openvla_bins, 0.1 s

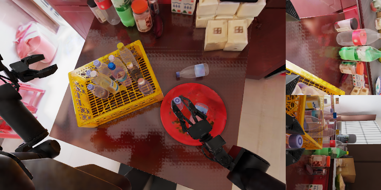R 142 24 565, -52 -79 34, 82 -57 -5, 29. L -439 -171 676, 59 -52 62, 80 52 -32, 103. Camera 731, -22 -25 -94

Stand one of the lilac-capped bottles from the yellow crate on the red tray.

128 128 128 128 128 128 0 128 128 128 128 128 128 255
